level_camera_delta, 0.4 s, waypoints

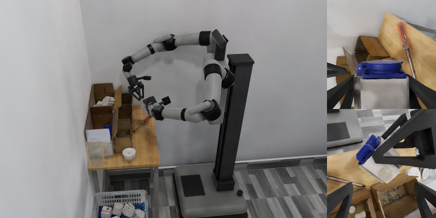R -135 998 1575, 41 81 -43, -16 -40 -90, 77. L -79 1043 1549, -19 52 83, 39 82 -42, 64. Camera 1247, 0 56 83, 100 0 0

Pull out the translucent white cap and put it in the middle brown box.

R513516484498497502457 L500500500500500500460
